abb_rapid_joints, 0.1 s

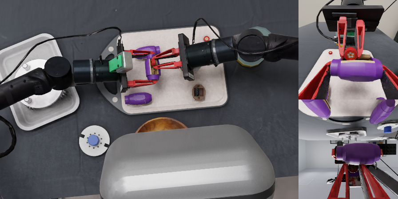R joints 14 141 -73 24 -21 123, 400 -12 142, 2 92 -38, -100 2 0, 16. L joints -7 145 -85 -71 27 109, 393 6 113, -2 -98 -17, -100 2 0, 67. Camera 154 39 1038, 17 -2 -99, -12 -99 0
T_ROB_R: MoveAbsJ [13.6,140.7,-72.6,24.4,-21.2,122.7], vmax, fine, tool0;
T_ROB_R: g_MoveTo 15.6;
T_ROB_L: MoveAbsJ [-6.7,145.3,-85.4,-70.7,26.6,109.0], vmax, fine, tool0;
T_ROB_L: g_MoveTo 67.0;

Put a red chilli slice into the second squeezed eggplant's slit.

T_ROB_R: MoveAbsJ [13.6,140.8,-72.6,24.4,-21.2,122.7], vmax, fine, tool0;
T_ROB_R: g_MoveTo 30.6;
T_ROB_L: g_MoveTo 25.9;
